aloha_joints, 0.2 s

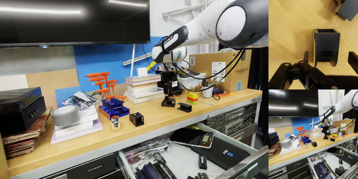R joints -7 51 0 -57 0 107 -52, 765 -99 398, -2 1 -100, -69 72 2, 70. Camera 98 374 652, 91 -34 -23, -36 -93 -7
[-0.130, 0.888, -0.002, -0.992, 0.007, 1.876, -0.900, 0.84]

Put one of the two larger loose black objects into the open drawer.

[-0.134, 0.883, -0.003, -1.042, 0.008, 1.937, -0.902, 0.84]
